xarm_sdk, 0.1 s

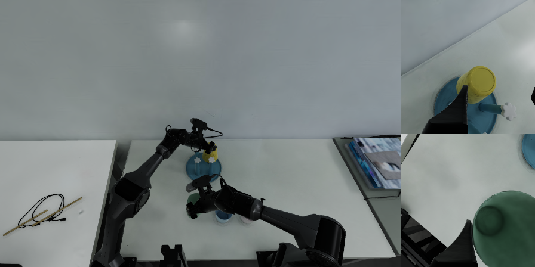R 189 -4 165, 24 41 -88, 51 -82 -24, 77. L 462 -55 193, 37 -56 -74, -68 -71 19, 83. Camera -100 -2 940, 64 -3 -77, -3 -100 1
right.set_servo_cartesian([188.6, -4.3, 165.3, -164.7, -24.2, 25.4])
right.set_gripper_position(657)
left.set_servo_cartesian([461.6, -55.3, 193.3, 165.9, -40.1, -34.8])
left.set_gripper_position(710)

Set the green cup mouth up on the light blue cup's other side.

right.set_servo_cartesian([187.9, -1.4, 137.6, -171.5, -25.0, 33.7])
right.set_gripper_position(502)
left.set_servo_cartesian([468.8, -57.2, 180.1, 174.4, -42.2, -43.0])
left.set_gripper_position(721)
